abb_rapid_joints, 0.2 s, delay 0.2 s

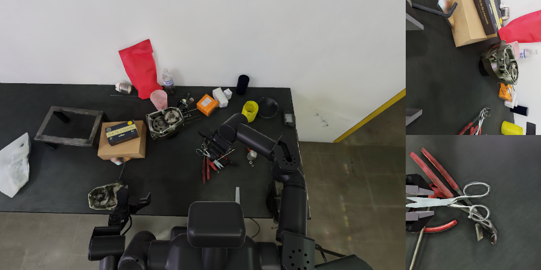R joints -84 -14 92 -67 -109 78 -17, 449 -18 71, -4 13 -99, 76 -64 -12, 26. L joints 59 15 42 -158 28 46 -24, 260 334 137, 79 -21 -58, -27 -96 -2, 107. Camera 61 30 1219, 41 1 -91, 2 -100 0
T_ROB_R: MoveAbsJ [-84.1,-13.6,92.4,-67.3,-108.6,78.1,-16.7], vmax, fine, tool0;
T_ROB_R: g_MoveTo 25.9;
T_ROB_L: MoveAbsJ [59.5,14.5,42.2,-157.9,28.4,45.8,-24.0], vmax, fine, tool0;
T_ROB_L: g_MoveTo 106.6;

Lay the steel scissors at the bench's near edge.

T_ROB_R: MoveAbsJ [-85.2,-13.6,94.7,-67.6,-109.7,76.8,-15.9], vmax, fine, tool0;
T_ROB_R: g_MoveTo 25.3;
